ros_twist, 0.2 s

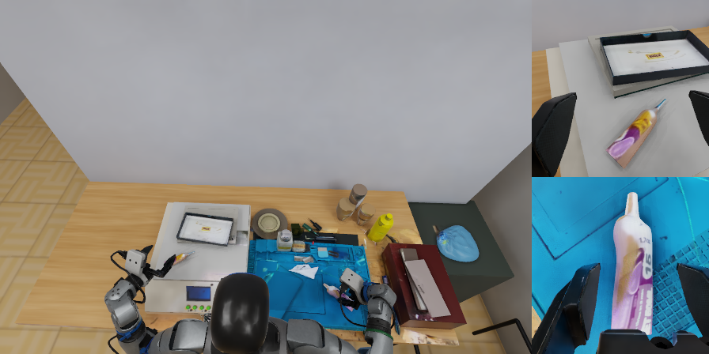R 172 -314 47, 28 46 -85, 80 -60 -6, 57. L 233 275 218, 88 -38 -27, -37 -92 9, 82. Camera -118 -22 1035, 63 -2 -78, 0 -100 3

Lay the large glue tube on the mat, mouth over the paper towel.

right_twist: {linear: {x: 0.020, y: 0.032, z: -0.067}, angular: {x: -0.02, y: 0.06, z: 0.02}}
right_gripper: {position: 0.056}
left_twist: {linear: {x: 0.000, y: 0.000, z: 0.000}, angular: {x: 0.00, y: 0.00, z: 0.00}}
left_gripper: {position: 0.082}
